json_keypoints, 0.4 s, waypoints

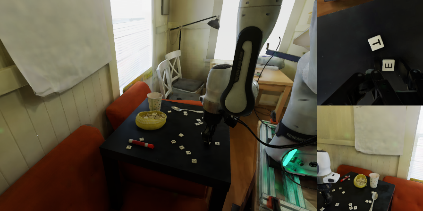R 291 18 12, 0 0 -100, 11 99 0, 34. Camera 206 666 520, 41 -78 -47, -88 -47 1
{"arm": {"points": [291.0, 18.0, 132.3, 287.8, -9.3, 12.4, 293.8, 44.6, 12.2]}}

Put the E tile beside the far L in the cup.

{"arm": {"points": [289.6, 18.7, 136.3, 288.4, 8.4, 16.4, 290.6, 28.4, 16.3]}}
